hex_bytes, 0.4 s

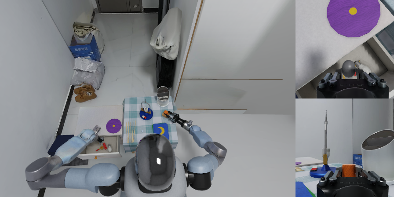R 146 1270 655, -82 -8 56, 56 0 83, 32. L -423 1320 426, 2 97 22, 85 10 -52, 34. Camera 1327, -1 84 54, 100 2 0

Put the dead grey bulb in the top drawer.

7C080E7E97F68117F2FFF6596AE8E178B6D4895FFF
